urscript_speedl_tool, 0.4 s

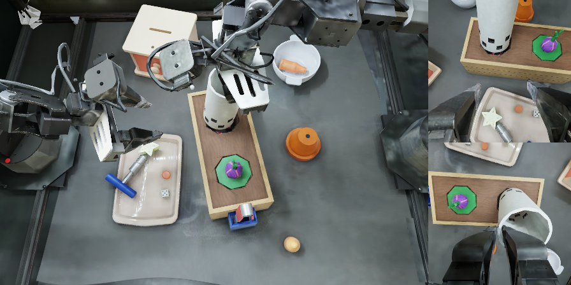R 16 458 268, -14 99 1, -25 -4 97, 5. L -136 499 245, 71 65 26, 35 -1 -94, 57. Camera 696, -3 93 37, 100 4 0

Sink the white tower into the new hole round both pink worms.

speedl(in_tool([-0.004, -0.002, 0.016, 0.00, 0.00, 0.00]), a=5) # right
rq_move(255) # right
speedl(in_tool([0.000, 0.001, 0.000, 0.00, 0.00, 0.00]), a=5) # left
rq_move(0) # left
